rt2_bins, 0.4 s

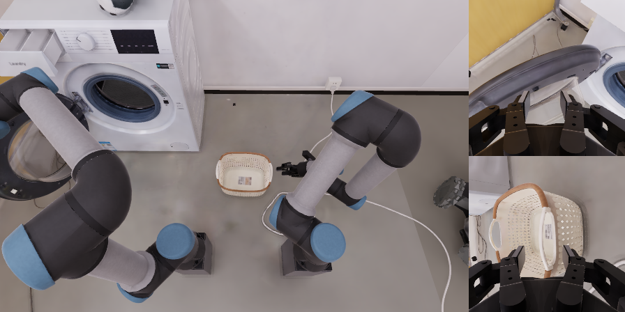R 407 -180 201, 22 74 -63, -8 -64 -77, 47. L 355 816 752, 39 36 -85, 69 -72 1, 38. Camera -153 42 1373, 48 2 -87, 1 -100 -1

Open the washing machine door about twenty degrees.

0 128 128 128 128 128 128 116 133 184 112 119 138 153 140
